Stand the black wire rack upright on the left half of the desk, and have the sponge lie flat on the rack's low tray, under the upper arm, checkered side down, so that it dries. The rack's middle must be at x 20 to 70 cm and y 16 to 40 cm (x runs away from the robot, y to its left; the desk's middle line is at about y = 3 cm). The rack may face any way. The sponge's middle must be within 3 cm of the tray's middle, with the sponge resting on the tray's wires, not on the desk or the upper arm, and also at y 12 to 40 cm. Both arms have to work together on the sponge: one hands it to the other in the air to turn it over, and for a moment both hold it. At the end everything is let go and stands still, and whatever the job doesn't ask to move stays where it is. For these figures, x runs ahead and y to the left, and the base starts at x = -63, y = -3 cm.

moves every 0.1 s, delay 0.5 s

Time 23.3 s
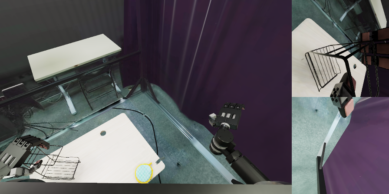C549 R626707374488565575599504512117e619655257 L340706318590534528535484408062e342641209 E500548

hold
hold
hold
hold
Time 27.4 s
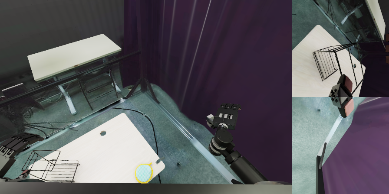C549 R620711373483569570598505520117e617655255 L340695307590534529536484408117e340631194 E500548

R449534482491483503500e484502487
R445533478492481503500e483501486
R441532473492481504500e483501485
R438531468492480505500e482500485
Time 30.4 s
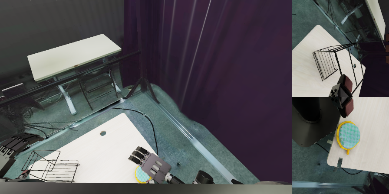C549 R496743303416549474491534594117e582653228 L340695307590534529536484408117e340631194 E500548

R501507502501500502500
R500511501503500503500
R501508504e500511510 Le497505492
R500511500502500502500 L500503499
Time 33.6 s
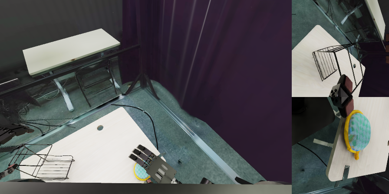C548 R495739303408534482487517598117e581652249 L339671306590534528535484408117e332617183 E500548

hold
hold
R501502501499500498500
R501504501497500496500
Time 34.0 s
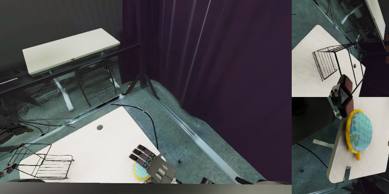C548 R495738303407533481486517598117e581651249 L339670306590534528535484408117e332616182 E500548

R500503501496500495500
R501502501497500495500
R500502501497500495500e500490498
R498502503495501496500e508496481
R513508514497504493500e506497481 Le502494505
R499500501499499496500 L501497501
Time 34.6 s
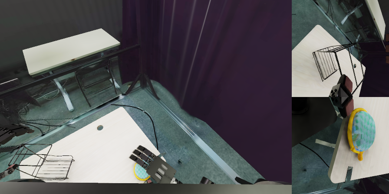C548 R496741303409537480487522597117e580650250 L338671306590534528535484408117e333617183 E500548

R499501502
R499500502499501499495
R498500502500500499495e497498501
R498500502
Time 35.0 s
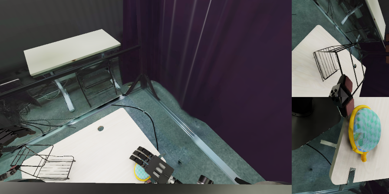C548 R498744305412542477488527595117e583648254 L341672306589534529536484408117e338617184 E500548

R497499503
R497500502
R498500502
hold
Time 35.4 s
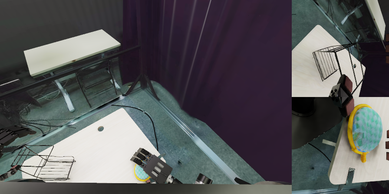C548 R498747307413544477489529595113e584650252 L341675308589534529536484408117e337619186 E500548

R498500501
R497500501
R498500501
R498500501
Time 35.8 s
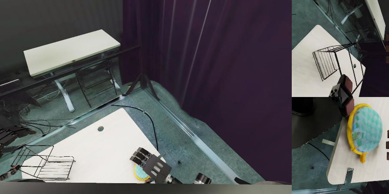C548 R497747308413544477489529595113e582649255 L341675308589534529536484408117e337619186 E500548

R498500501
R498500501
R498500502
R498500502e499502496
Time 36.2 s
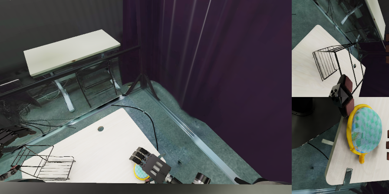C548 R496747309413544477489529595113e581649256 L341675308589534529536484408117e337619186 E500548

R498500501e499502495
hold
hold
hold
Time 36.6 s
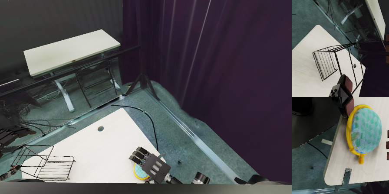C548 R495747309413544477489529595113e580649255 L341675308589534529536484408117e337619186 E500548

hold
hold
hold
hold
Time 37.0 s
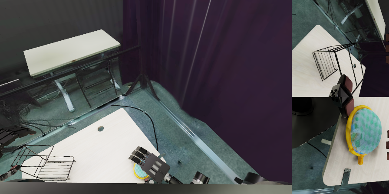C548 R495747309413544477489529595113e580649255 L341675308589534529536484408117e337619186 E500548

hold
R500500500500500500487
R500500500500500500487
hold
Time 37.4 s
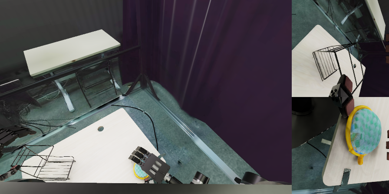C548 R495747309413544477489529595113e579649255 L341675308589534529536484408117e337619186 E500548

hold
hold
hold
R500499500500500501495
R500499500500500501495
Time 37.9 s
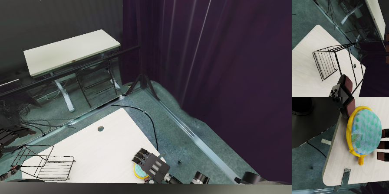C548 R495747309413544477489529595100e579649255 L341675308589534529536484408117e337619186 E500548

hold
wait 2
R500500500500500500495
R500500500500500500495
hold
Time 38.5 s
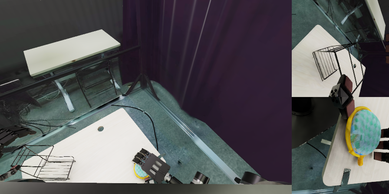C548 R495747309413543477489529595094e579649255 L341675308589534529536484408117e337619186 E500548

hold
hold
hold
hold
hold
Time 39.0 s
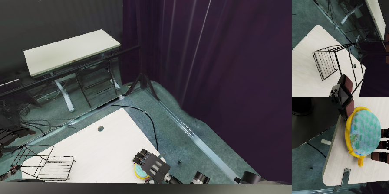C548 R495747309413543477489529595089e579650255 L341675308589534529536484408117e337619186 E500548

hold
R496497499e501500499
R488490498500499503500e504502495
R482480498501499506500e508504491
R480472500503499507500e512506487
R483466506504499507500e513506485
R490465513505501506500e514505484
R498467517505502505500e513505485
R502474514505501503500e511504487
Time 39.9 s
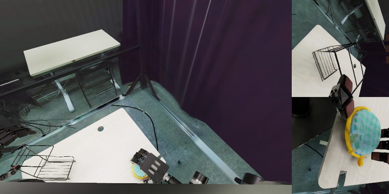C548 R490742309411540476487527595089e581651252 L341675308589534529536484408117e337619186 E500548

R504485511504502501500e507502492
R502494504e503501496
hold
hold
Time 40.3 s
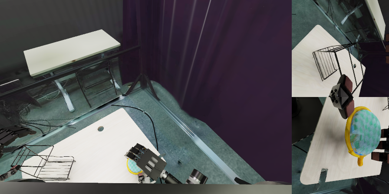C548 R485727313408533478484519597089e586653247 L341675308589534529536484408117e337619186 E500548

hold
hold
R500501500501500499500e500500500
R500503500503499496500e500500500
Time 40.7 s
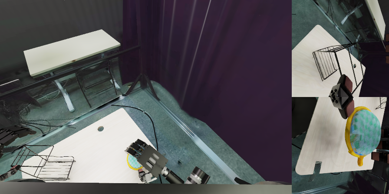C548 R486723316407533481486516598089e588654244 L341675308589534529536484408117e337619186 E500548

R500506501505498493500e499500499
R501508502509498490500e498499499
R502509504512498486500e499500498
R503510505515497483500e499500497
R505508508518496482500e498499498
R506506511520496480500e498499497
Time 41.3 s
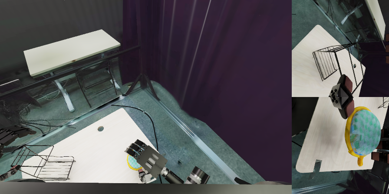C548 R486725316410540481485512598089e588654244 L341675308589534529536484408117e337619186 E500548

R507502514522496478500e498500497
R508497517525496477500e498500496
R509491521528495476500e498499497
R508484522528495476500e498500496
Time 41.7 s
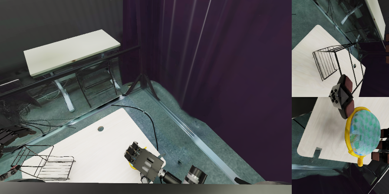C548 R488730319425565491481492598089e588654243 L341675308589534529536484408117e337619186 E500548

R508476524530496476500e498500496
R506470523531496475500e498499496
R504464522532496475500e498499496
R502458520532496476500e498499496
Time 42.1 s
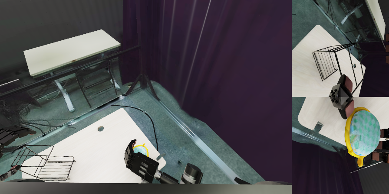C548 R492729328455587518466464587089e587654242 L341675308589534529536484408117e337619186 E500548

R500456516531497477500e498499496
R498453513531497478500e498499496
R496453509529498479500e498499496
R495453506528498480500e498499497
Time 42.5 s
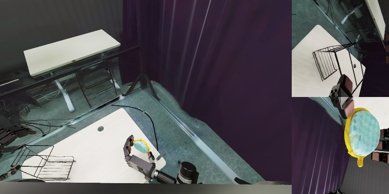C548 R496715339488579560442445561089e586654240 L341675308589534529536484408117e337619186 E500548

R494456503526499482500e498499497
R494460500524500483500e498499498
R494466498520500486500e498499497
R494471497517500488500e499500498
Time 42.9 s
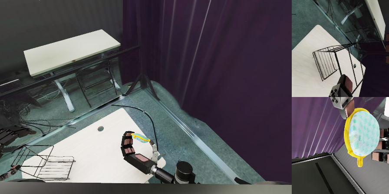C548 R496694345508542590420449531089e585653239 L341675308589534529536484408117e337619186 E500548

R496477498513501490500e499499498
R497483498509501493500e499500499
R496490497506500496500e502500502
R497496498503499499500e504501504
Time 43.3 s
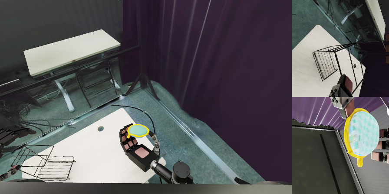C548 R493676345513503599407465513089e584653237 L341675308589534529536484408117e337619186 E500548

hold
R499499499
hold
hold
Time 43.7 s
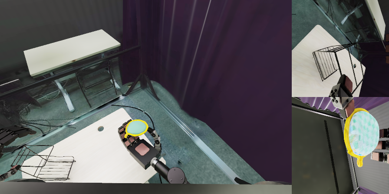C548 R491669344514486598404474510089e583653236 L341675308589534529536484408117e337619186 E500548

hold
L501500502e499500501
L504500507500499499500e500503503
L508500515500498497500e503507505
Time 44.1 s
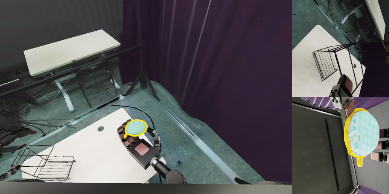C548 R491669345513486598404473509089e584653237 L341675308589534529536484408117e337619186 E500548

L513500522501497496500e505512508
L518500529501496495500e507515511
L523500534501495493500e508518514
L529498539501495492500e509521517
L535497542500495491500e510523521
L540495545500496491500e511524524
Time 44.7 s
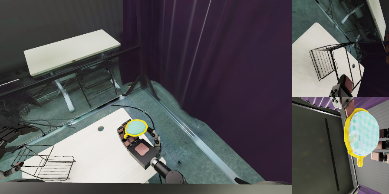C548 R491669345513486598404474509089e584653237 L345675314590531532538483409117e338622188 E500548

L547493546499497490500e512524528
L553490546498498489500e513524531
L560487544497499489500e513523535
L566485541496501490500e513522538
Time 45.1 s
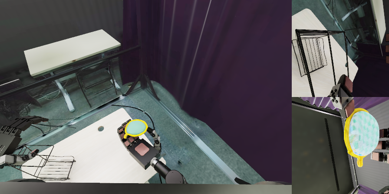C548 R491669345513486598404474509089e584653237 L357675331590520540544478413117e342631196 E500548

L572483537495503490500e514520542
L575481532494504492500e514518544
L579479524494507493500e513514546
L580478516494508495500e512511547
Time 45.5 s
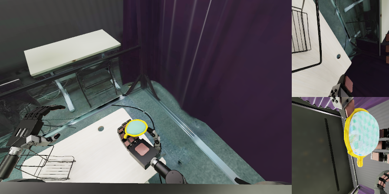C548 R492669345513486598404474509089e584653237 L380672350590508543543467416117e348641209 E500548

L579479509493509498500e512508548
L577480501493511501500e512505549
L574482492493511501500e512501548
L566485486494511503500e511498546
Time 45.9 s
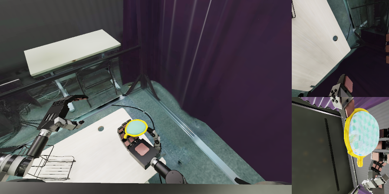C548 R492669345513486598404474509089e584653237 L413665363593500537532453418117e354649228 E500548

L558489481494511506500e510496544
L551492477495511507500e510493542
L542495476496511508500e509492539
L533499476496509509500e508490536
